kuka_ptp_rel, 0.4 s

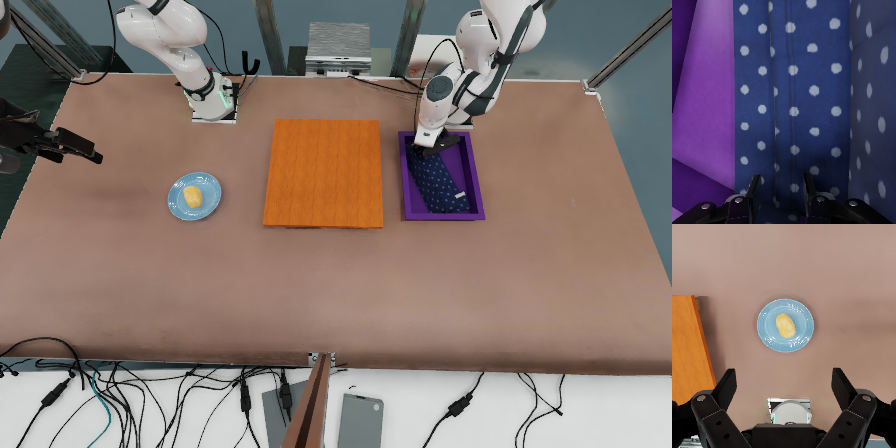R joints 4 -1 -6 -95 2 89 0, 532 -533 437, -10 5 -99, -4 -100 -4, 89. L joints -2 -7 -37 -170 3 151 -66, 215 379 38, -10 22 -97, 36 -90 -24, 39. Camera 838 29 932, -32 -1 -95, -2 100 0

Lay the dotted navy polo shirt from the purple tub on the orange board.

L: PTP_REL {A1 1.53, A2 2.23, A3 -0.07, A4 0.00, A5 4.18, A6 1.83, A7 -2.72}
L: GRIP(39.0)
